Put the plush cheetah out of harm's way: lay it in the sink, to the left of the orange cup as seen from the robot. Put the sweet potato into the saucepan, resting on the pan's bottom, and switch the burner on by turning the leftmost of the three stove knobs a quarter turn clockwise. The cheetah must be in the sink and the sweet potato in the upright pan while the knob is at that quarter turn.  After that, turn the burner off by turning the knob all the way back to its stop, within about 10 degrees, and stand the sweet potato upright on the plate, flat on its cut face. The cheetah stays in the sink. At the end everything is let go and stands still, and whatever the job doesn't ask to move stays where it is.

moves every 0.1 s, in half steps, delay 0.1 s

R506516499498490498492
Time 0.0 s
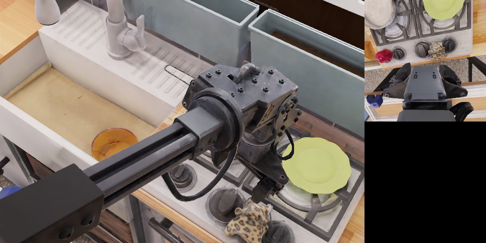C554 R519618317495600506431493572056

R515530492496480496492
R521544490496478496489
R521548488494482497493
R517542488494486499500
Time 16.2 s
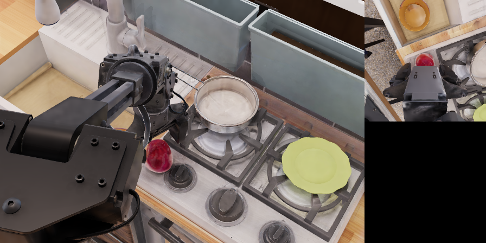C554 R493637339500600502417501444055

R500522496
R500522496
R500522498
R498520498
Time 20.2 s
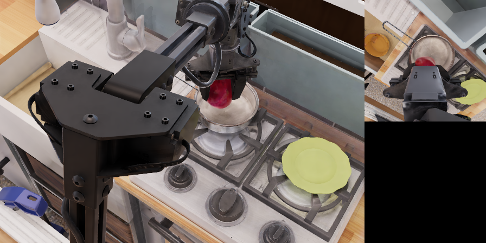C554 R516628356500600500400500494037

R513500505500512500500
R513500505502512500500
R513500505502514500500
R511498505500510498500
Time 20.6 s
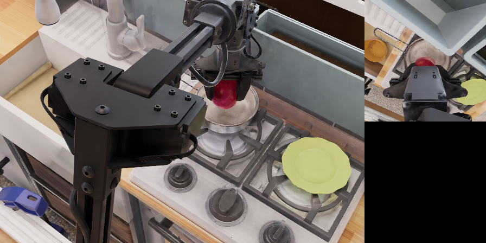C554 R518630358500600500400500502037

R507494505
R504492502
R502492500
R502490500
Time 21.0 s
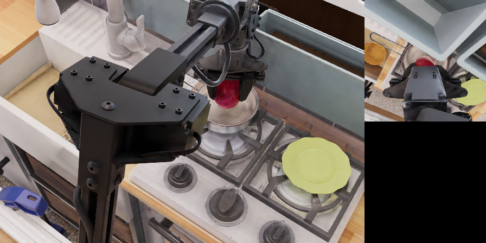C554 R519630358500600500400500505037

R500492500
R500494500
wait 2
R500506500
R500514500
R500524498
R498530498
R500524500
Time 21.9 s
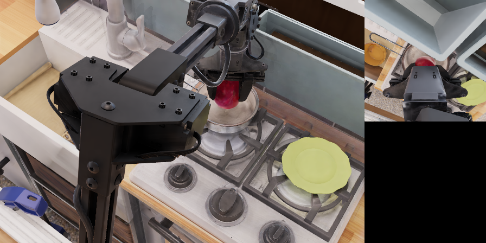C554 R519631358500600500400500506037

R500524500
R500522502
R500524500
R502520502
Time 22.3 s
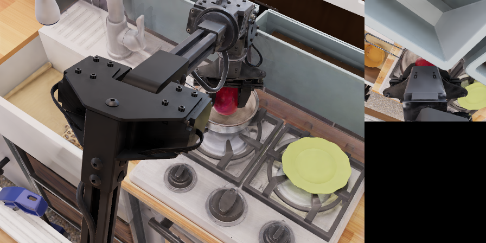C554 R519635358500600500400500506037

R502522502
R500522502
R500518500
R502512500
